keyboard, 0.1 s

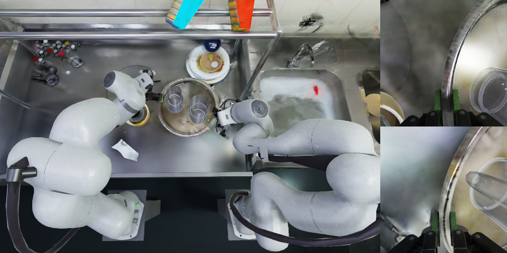R 126 1008 389, -36 90 25, -85 -42 32, 16. L -175 989 483, 41 89 19, 90 -37 -23, 16. Camera 1140, -1 95 32, 100 1 0

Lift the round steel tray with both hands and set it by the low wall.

R> d7 f6 x16 L> d7 f7 s1 x15
